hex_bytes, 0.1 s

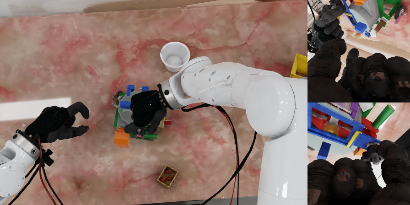R -38 1025 299, -6 87 -49, 99 0 -13, 33, tips 9 -123 200, 6 -171 199, 8 -122 129, 21 -120 123, 32 -118 111. L -176 947 295, 96 28 1, -4 9 100, 18, tips -4 127 186, -6 161 189, -1 122 126, 9 123 120, 18 125 100. Camera 1214, 0 94 35, 100 0 0

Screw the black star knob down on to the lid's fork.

7F17FD810800800800AEC800800800800800800800800800800800800800800800800800800800800800CA9800800800800800800800800800800800800800800800
